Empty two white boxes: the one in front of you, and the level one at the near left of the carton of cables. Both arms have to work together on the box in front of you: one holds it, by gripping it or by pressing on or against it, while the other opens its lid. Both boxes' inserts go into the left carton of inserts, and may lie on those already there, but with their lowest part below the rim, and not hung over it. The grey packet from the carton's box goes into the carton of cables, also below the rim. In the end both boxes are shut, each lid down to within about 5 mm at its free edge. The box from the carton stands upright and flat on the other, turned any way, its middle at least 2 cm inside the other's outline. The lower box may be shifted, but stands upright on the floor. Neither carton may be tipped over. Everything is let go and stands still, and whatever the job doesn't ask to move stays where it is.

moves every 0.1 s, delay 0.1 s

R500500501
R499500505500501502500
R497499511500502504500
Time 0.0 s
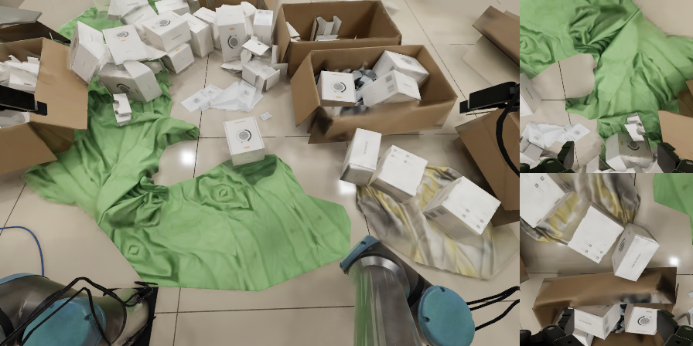C563 R612584332502588548400503499087 L390583327501587549400502499087

R495499518500504507500
R493498527500505510500
R490499535499507514500
R486500543498509517500
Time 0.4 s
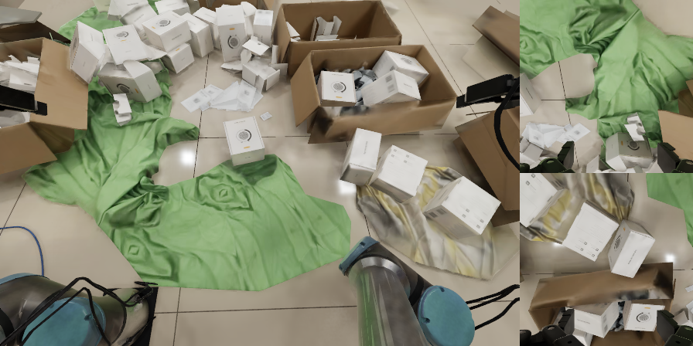C563 R611584336499588548400498501087 L390583327501587549400502499087

R482502551497510520500
R477504558496512522500
R472507565494513524500
R465512571492514525500
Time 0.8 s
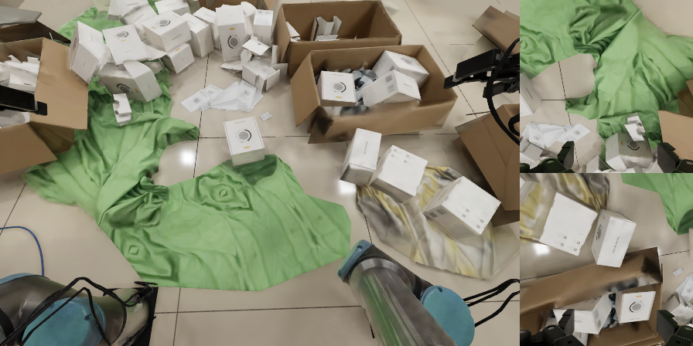C563 R607584347488588547402482510087 L390583327501587549400502499087

R458517576490515526500
R450522580487516527500
R442528582485517528500
R433535583482517528500
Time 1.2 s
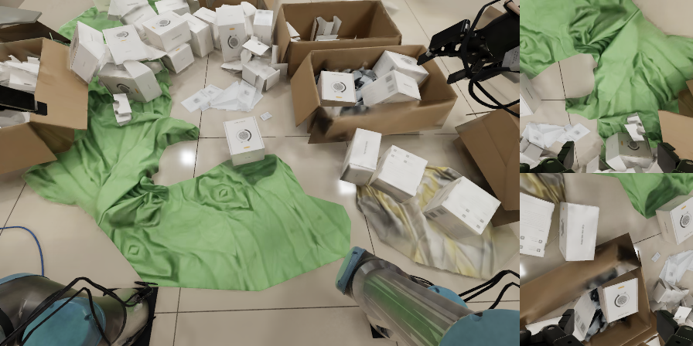C563 R598587365475587542410463524087 L390583327501587549400502499087

R425542583480518528500
R416548581477518527500
R408555577475518525500
R427544557480514519500
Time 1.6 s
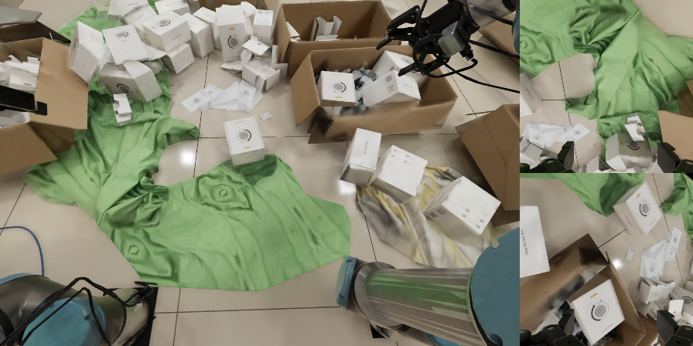C563 R581597385460586533426449543087 L390583327501587549400502499087

R422549552479514517500
R416554548477514516500
R404562547474515516500
R394570544471516516500
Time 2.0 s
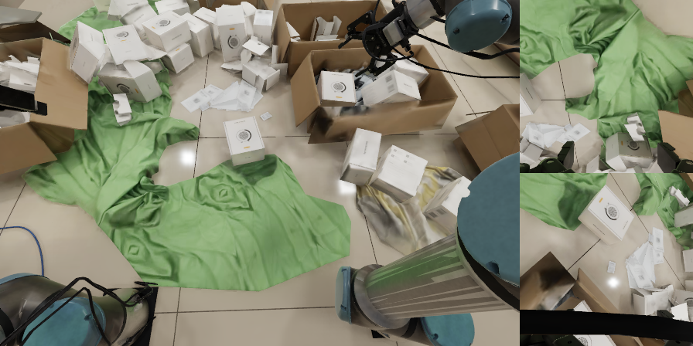C563 R561609398450584523441448561087 L390583327501587549400502499087

R416556532477512512500
R413560526476512511500
R411563521476511509500
R404569516474512509500
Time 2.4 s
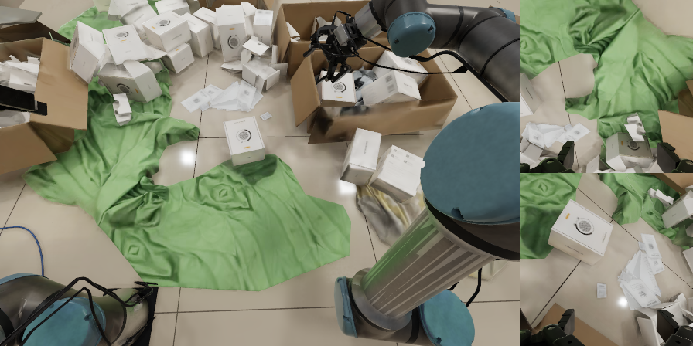C563 R539623407442581511454457578087 L390583327501587549400502499087

R400573512473512508500
R401573506473512507500
R406571500474511505500
R414566496476510504500
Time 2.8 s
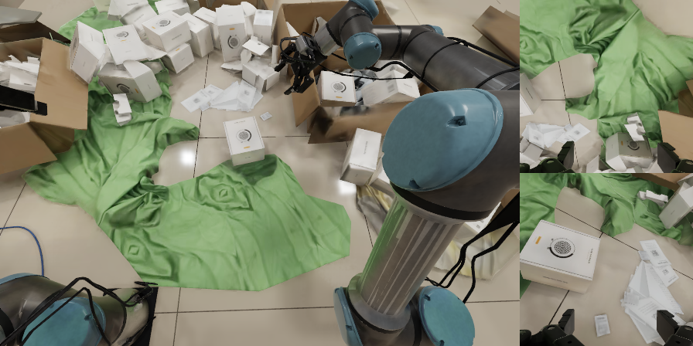C563 R516640410437578500465472590087 L390583327501587549400502499087

R424559493479508502500
R436551492482507502500
R449541492486505501500
R464530494490504501500
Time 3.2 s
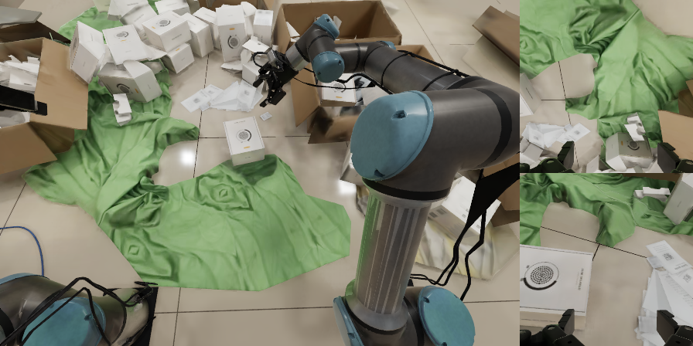C563 R497654409435575490472489595087 L390583327501587549400502499087

R477519496493502500500
R487511498496501500500
R493506499
R496504499
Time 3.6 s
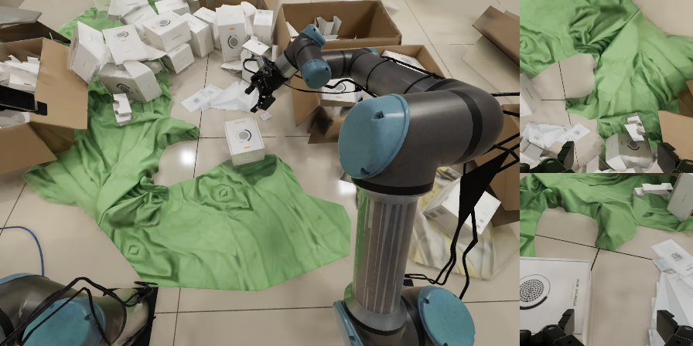C563 R491660408434574487475495597087 L390583327501587549400502499087

R498502499
R499502500
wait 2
L504503505500501501500
L514511519499505504500
L532524539497511508500
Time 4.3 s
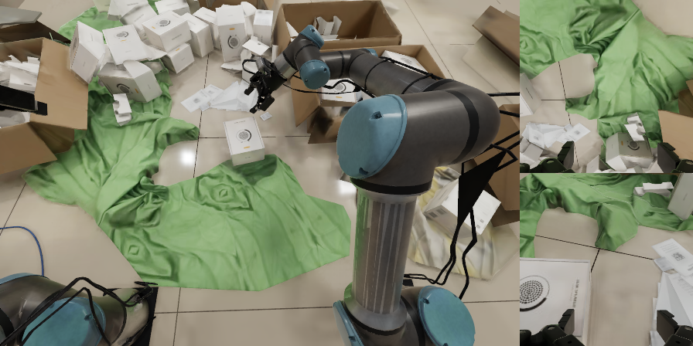C563 R490661408435574486475496597087 L390583327501587549400502499087

L556541561496518514500
L583560578495525519500
L573552565496521516500
L595568569496526520500
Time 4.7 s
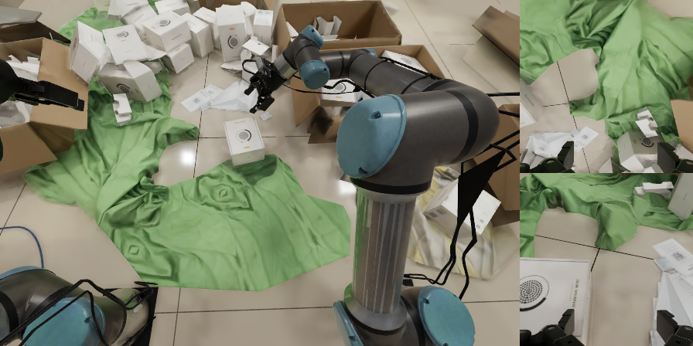C563 R490661408435574486475496597087 L402591340499588547401492512087

L573552549497520515500
L599571552497526520500
L578555537498520516500
L607577537498527521500
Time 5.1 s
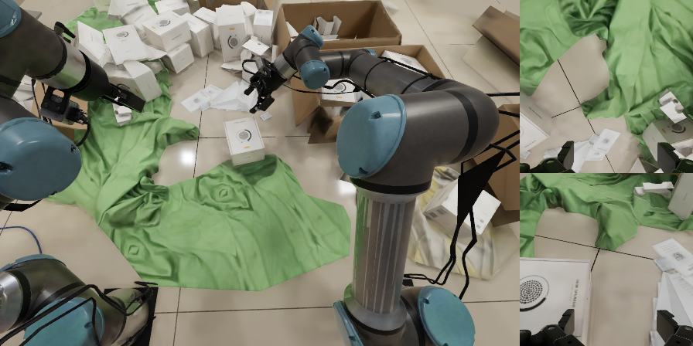C563 R490661408435574486475496597087 L422606354495589545407479531087

L584561525499521516500
L611582521500528521500
L586564513500522516500
L610584505501528521500
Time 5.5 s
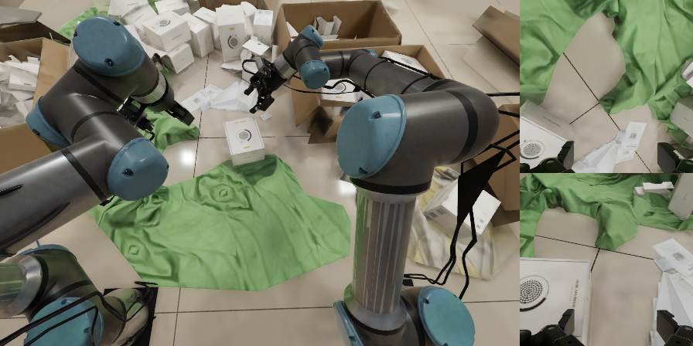C563 R490661408435574486475496597087 L445622362490589545420466549087

L585566501501522516500
L604584490502527521500
L579565490502521516500
L592579479503526519500
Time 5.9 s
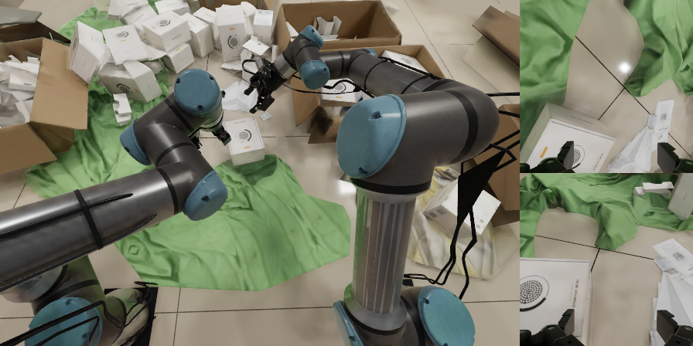C563 R490661408435574486475496597087 L468640363486586548438455564087

L597586469504528520500
L577570472504523517500
L575571467504523517500
L563563467504521515500
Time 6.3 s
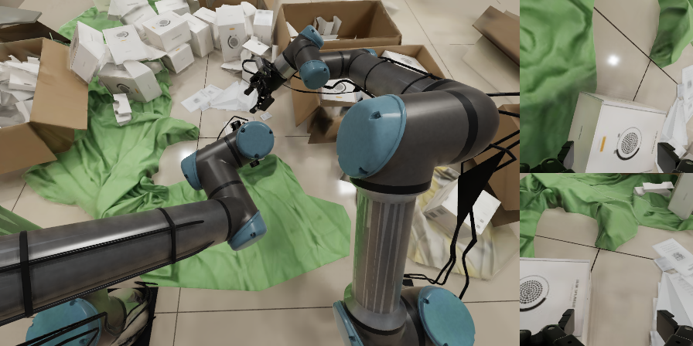C563 R490661408435574486475496597087 L490658357484583554460445573087

L550552471504517512500
L535537479503512508500
L521523486502508505500
L511512493501504503500
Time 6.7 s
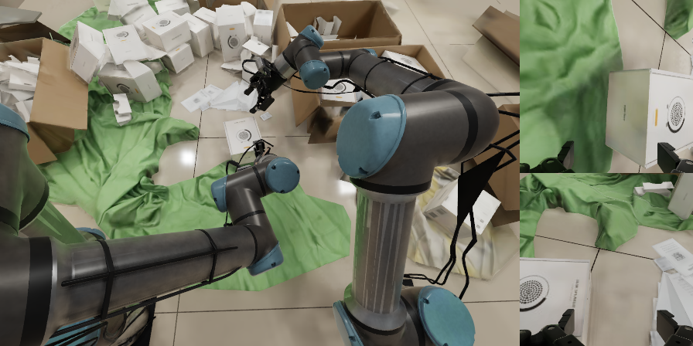C563 R490661408435574486475496597087 L502671351484579559477439576087

L505506496
L502503498
L501502499
hold
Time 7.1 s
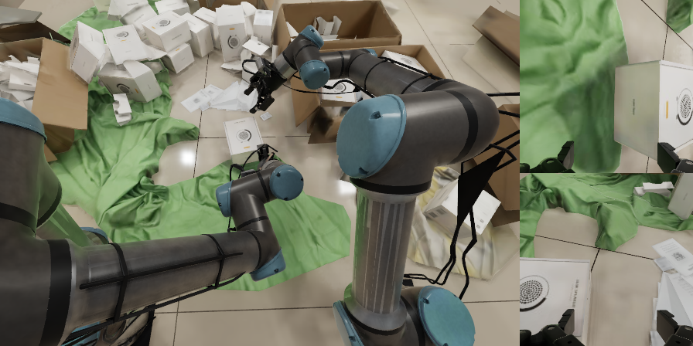C563 R490661408435574486475496597087 L504673349484579559480439576087

hold
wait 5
R500504499501501499460 L499502500500501500486
R500508499501502498460 L498506500500502500486
R500510499501502498460 L498507500500503500486
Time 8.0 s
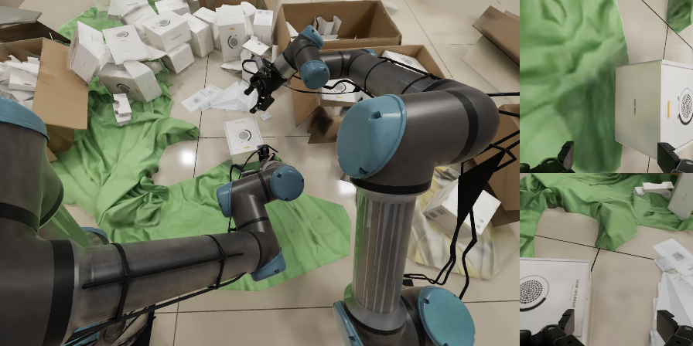C563 R490661408435574486475496597087 L505673349484579560480438576087

R500512498501502497490 L497510501500504500490
R500514497502502497460 L496511501500504500500
R500512497501502497460 L497510501500504500500
R500513497502502497460 L496510502500504500500
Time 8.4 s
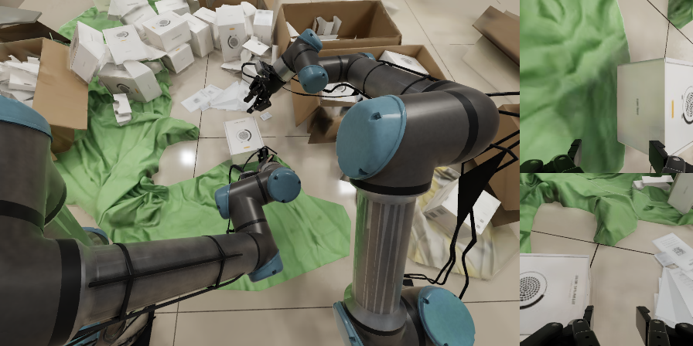C563 R490664407436576488476495597048 L504675349486579560482438577073

R501513496502502497460 L496511502500504500500
R501513495502502497460 L496510503500504500500
R501512494501502497467 L495510504500504500500
R501511493501502497482 L495509505499503500500
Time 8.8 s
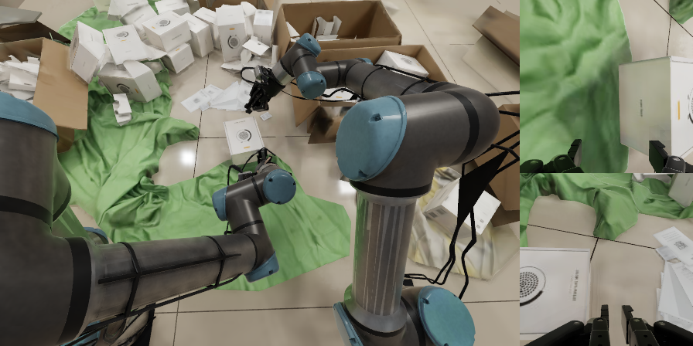C563 R490667407438578491478494597013 L504677350488579561485438577073

R502510493501501498492 L495508506499503500500
R502508492501501498494 L495507508
R502507491 L496506508
R502505490 L496505509
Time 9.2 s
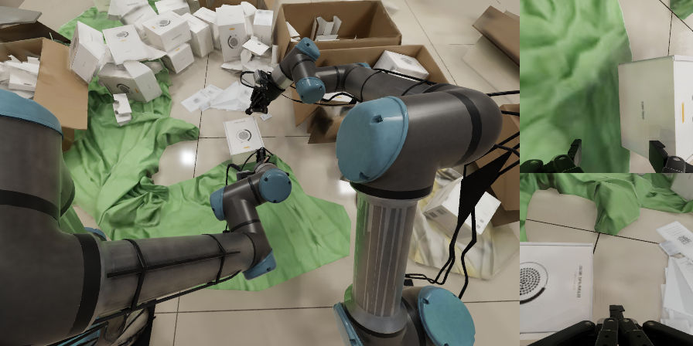C563 R491669405439579492479494598000 L503679351490579561487438578073

R502503489 L496503510500501500500
R502502494500501500500 L496502511
R502501499499501501500 L496501511
R502500504499502502500 L495500511
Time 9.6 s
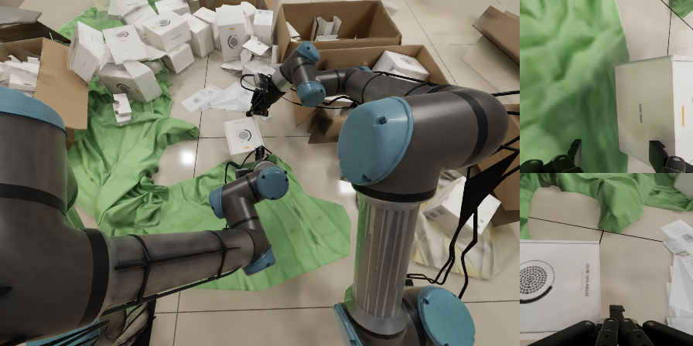C563 R491670403440579492479494598000 L502680354490579561487438578073

R502500507499502503500 L495500510
R502500508498502503500 L495500510
R501502508498502503500 L495500509
R501502506498501502500 L496500508
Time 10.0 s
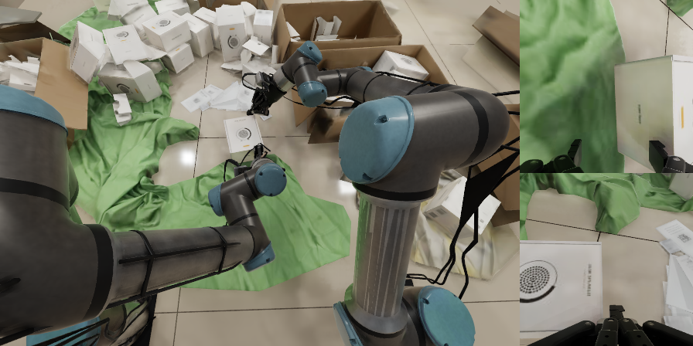C563 R492670404438578493481494598000 L501680356490579561488439578073

R501502505498501502500 L497500507
R501502505 L497500507
R501502505499501502500 L497500506
R500502504 L497500506
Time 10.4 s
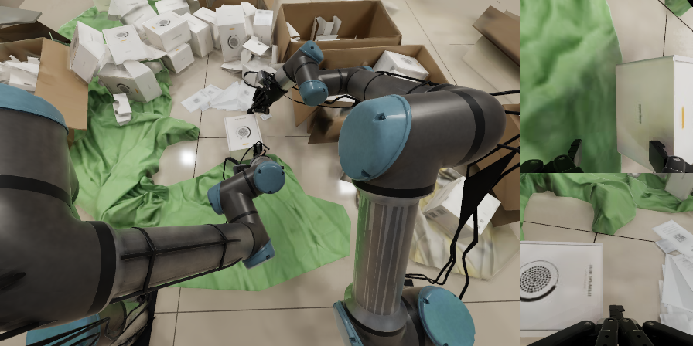C563 R492670406437577493482494598000 L500680357490579561488439578073

R500502504 L497499506
R500502504499501502500 L497499505
R500502503 L497499505
R500502503 L498499505
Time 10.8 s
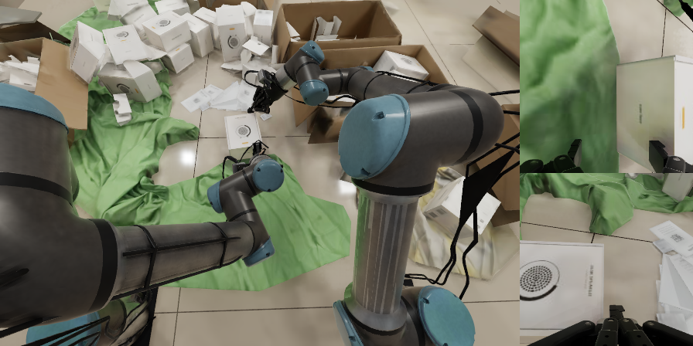C563 R492670407436576493483494598000 L500680358490579561488439578073

R500502503499501502500 L498500505
R500502503 L498500505
R500502503 L498500505
R500502503498501501500 L498499505
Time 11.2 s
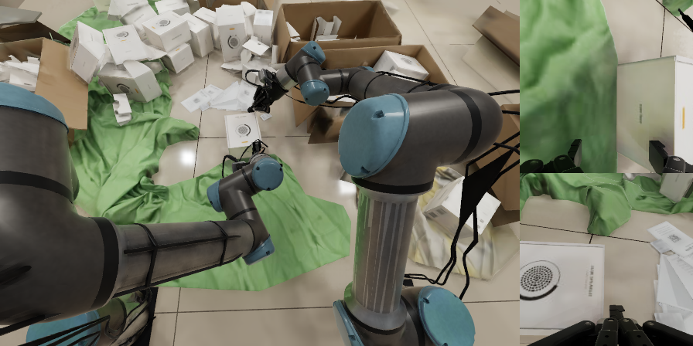C563 R493670408435575494484494598000 L499680359490579561488439578073

R500502503 L497499505
R500502503498501501500 L497499505
R500502502 L498499504
R500502501 L498500504
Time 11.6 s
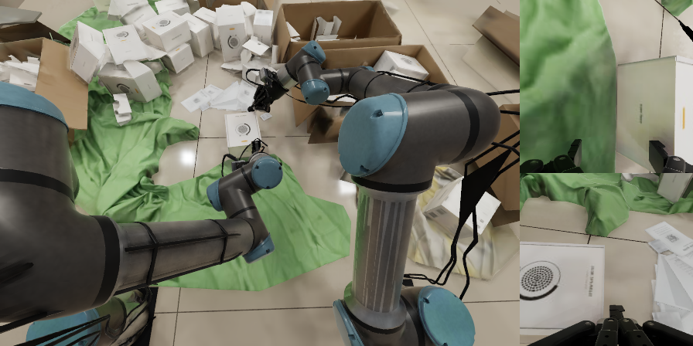C563 R493670409434575493484495599000 L499680360490579561488439578073

R500502501 L499500503
R500502500 L499500502
R500503500 L499499502
R500503499
R500503499
R500502499
R499502499
R499502499
R499502499 L499495501502501500500
R499502499 L499490502504501501500
R499502499 L499486502506501501500
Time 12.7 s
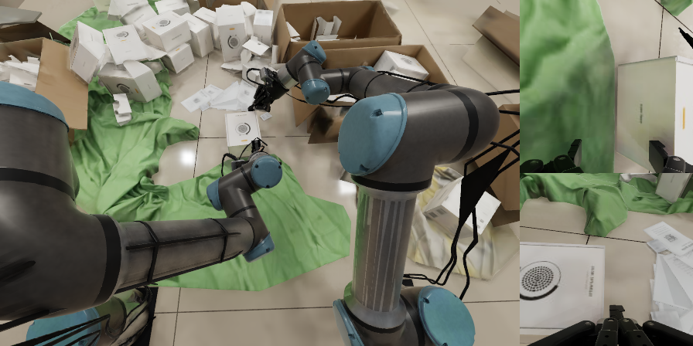C563 R493670409434575493485495599000 L499680361490579561488439578073

R499503499 L499482503507501501500
R499503499 L499480503508501501500
R499503499 L498479504508500501500
R499503499 L498478505508500501500
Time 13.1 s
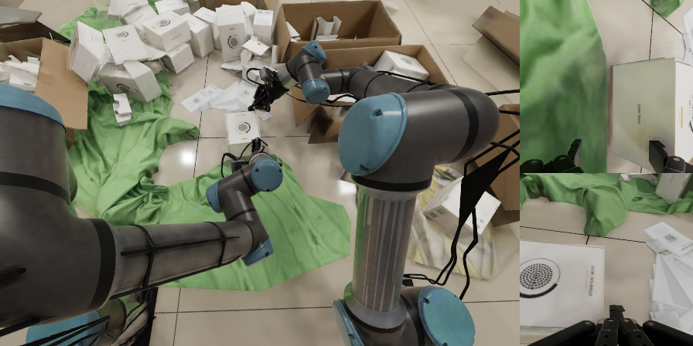C563 R493670409434575494485495599000 L499677361490576565490435575073

R499503498 L498478506509500501500
R499503498 L498477507509500501500
R499503498 L498477508509500501500
R499503498 L497477508508500501500
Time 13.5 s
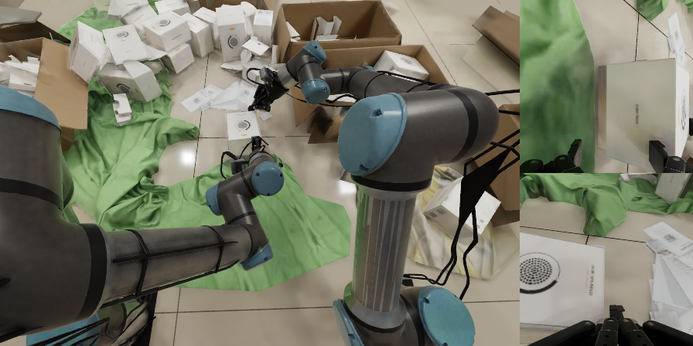C563 R493670410434575494485495599000 L499672362489571570490430570073

R499503498 L497478509508500501500
R499503497 L497478509508500501500
R499503497 L497478510508499501500
R499502497 L497478510509499501500
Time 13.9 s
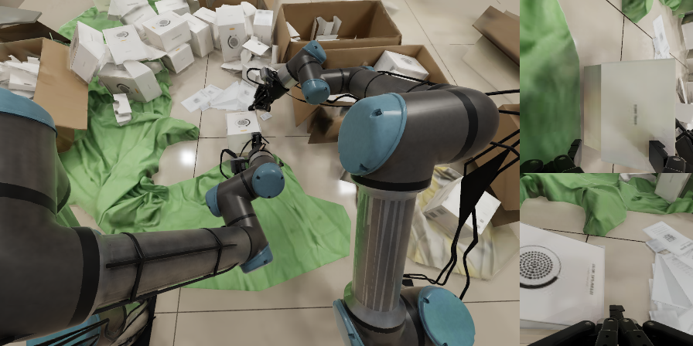C563 R493670410434575494485495599000 L499667364489566574491425566073

R499502497 L496478511508499501500
R499502497 L496479511508500501500
R499502497 L497479512508500501500
R498502497 L497480513508500501500
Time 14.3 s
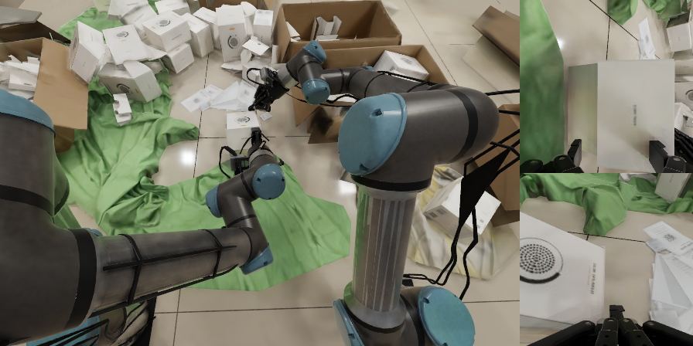C563 R493670410434575494485495599000 L498662366488561578492421560074

R498502498 L497480513508500501500
R499502498 L497481514508500501500
R499502498 L497482515508500501500
R499502498 L496481517506500501500
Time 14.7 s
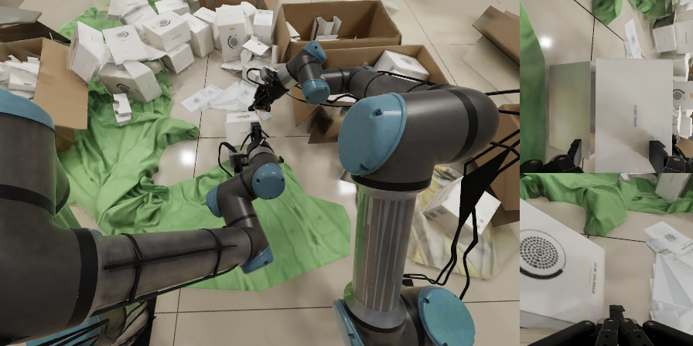C563 R493670409434575494485495599000 L498657369488555582492417555074

R499502498 L496479518503500500500
R499502498 L495478520
R499502498 L495478521
R499502498 L495477522496500499500
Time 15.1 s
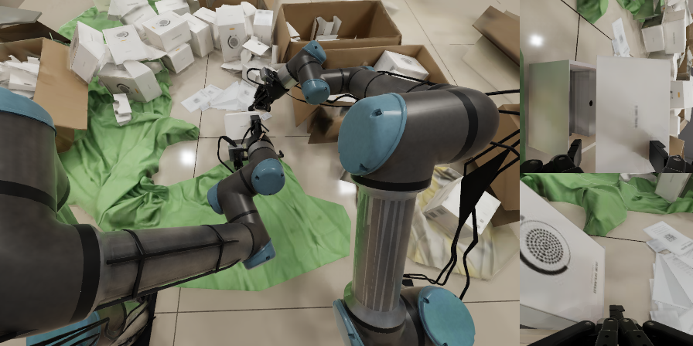C563 R493670410434575494485495599000 L497652373488552585493415551074

R499502498 L495478522493500499500
R499502498 L495479522490500499500
R499502498 L495480522488500499500
R499502498 L494481522487500499500
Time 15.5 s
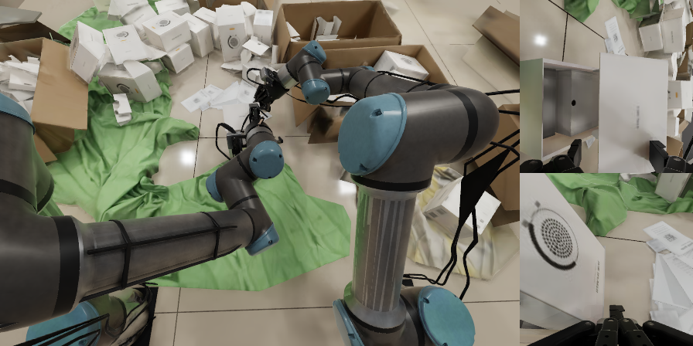C563 R493670410434575494485495599000 L497646378488556582492417555074

R499502498 L494482523487500499500
R499502498 L495486520489500499500
R499502498 L495489516491500499500
R499502498 L496492513493500499500
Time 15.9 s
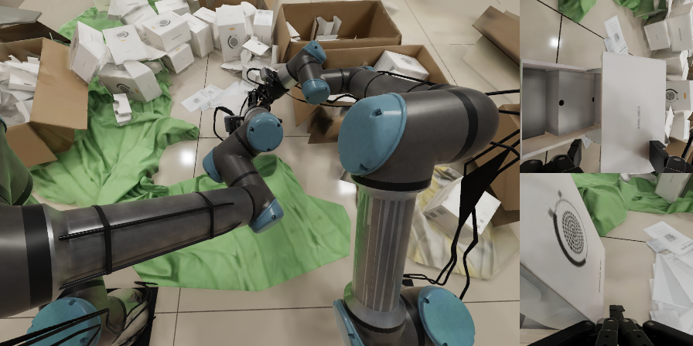C563 R493670410434575494485495599000 L496642383489563577491422562074

R499502498 L496495510494500500500
R499502498 L497496509495500500500
R499502498 L497497508496500500500
R499502498 L497498506496500500500
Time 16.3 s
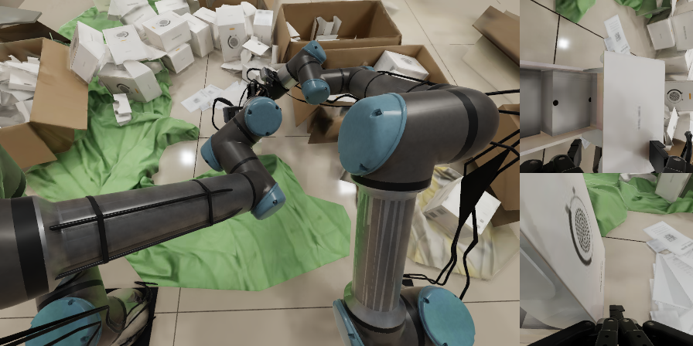C563 R493670409434574493485495599000 L495640387489567573490426567074

R499502498 L497498506497500500500
R499502498 L498499505497500500500
R499502498 L498499505
R499502498 L498500505497500500500
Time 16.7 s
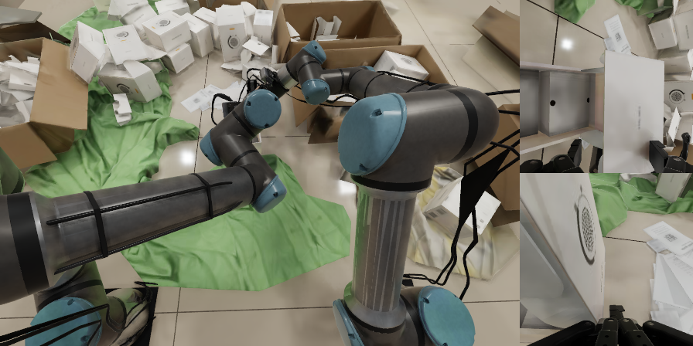C563 R493670409434574493485495599000 L495639388490569571490428569074

R499502499 L498500505
R499502499 L498501505
R499502499 L498501504498500500500
R499501499 L498501504
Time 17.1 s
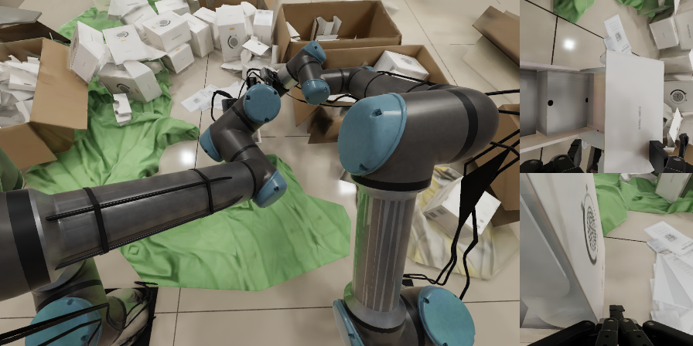C563 R493670409434574493485495599000 L495639389490570570490429570074

R499502499 L498501504498500500500
R499502499 L498501504
R499502499 L498501504497500500500
R499502499 L498502504
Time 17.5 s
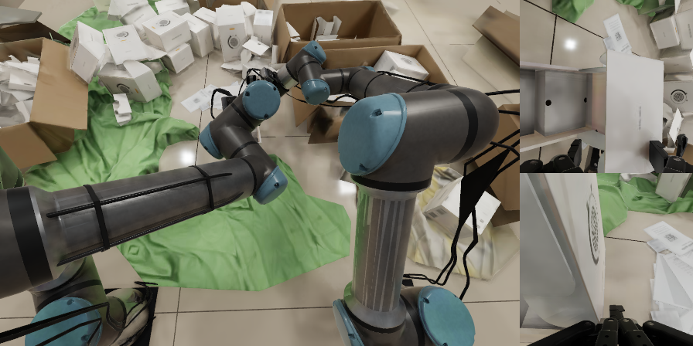C563 R493670409434574493485495599000 L495638390490571570490430570074

R499501499 L498502504
R499501499 L498502503
R499501499 L498502502
R499502499 L498503501
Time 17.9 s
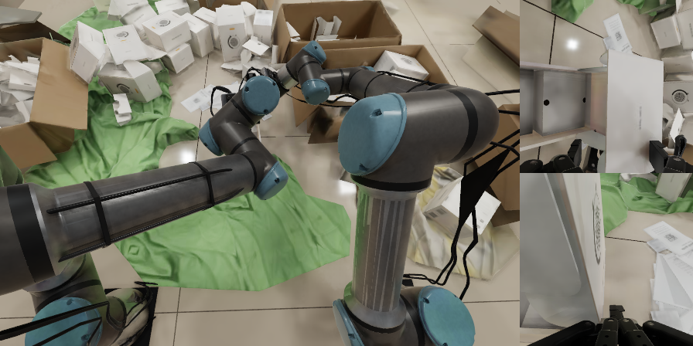C563 R493670409434574493485495599000 L495638391490572569490431571074

R499502499 L499503501
R499501499 L499503500
R499501499 L500500500
R499501499
R499501499 L500499500
R499501499 L500498499
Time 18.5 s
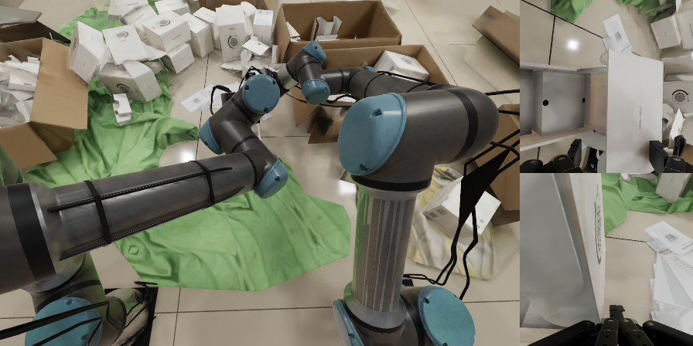C563 R493670409434575493485496599000 L494638391490572568490431572074

R499501499
R499501499
R499501499
hold
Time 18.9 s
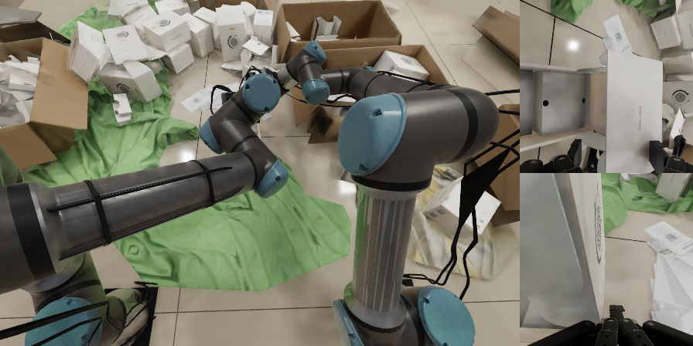C563 R493670409434575493485496599000 L494638391490572568490431572074

hold
hold
hold
hold
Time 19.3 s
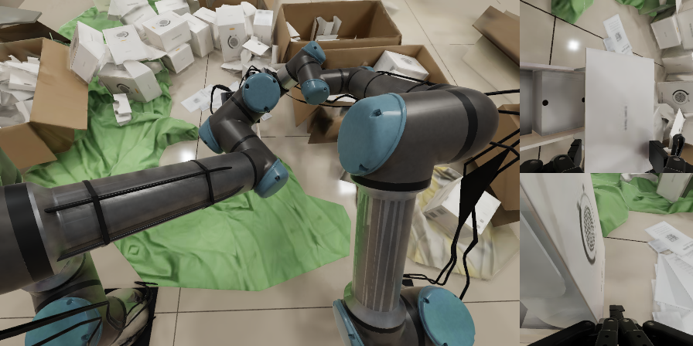C563 R493670409434574493485496599000 L494637391490573568490431572074

hold
hold
hold
R497490515502500505500 L496490515501500500514
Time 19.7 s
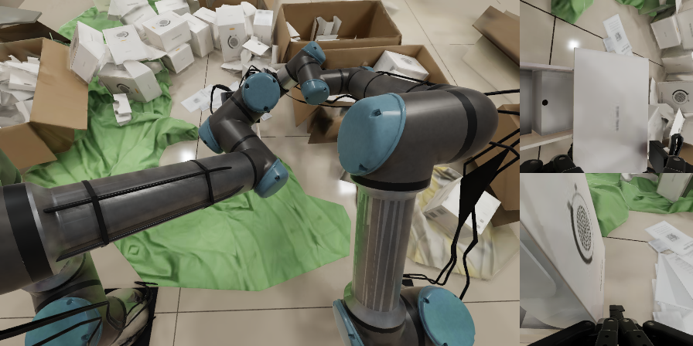C563 R493670409434574493485496599000 L494637391490573568490431572074

R494480529504499510500 L493480530501500500514
R492471542506499515500 L489470544501500499514
R490465551506499518500 L487465553501500500514
R489462555507499519500 L485462558
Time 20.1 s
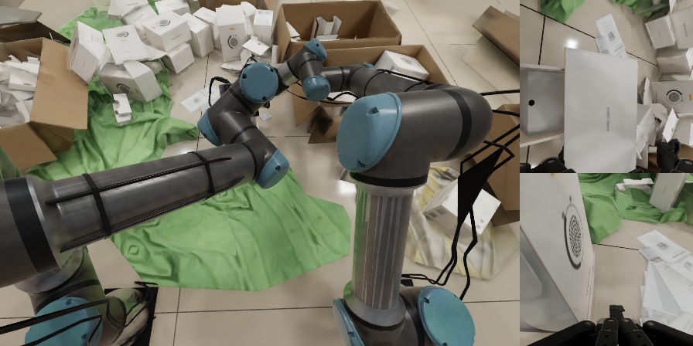C563 R491666414429570494485492599000 L493633397490572569490431571087

R489460557507499520500 L484460560
R492469544506499515500 L488469546
R495479530504499511500 L491479532
R497488517502500506500 L495489518
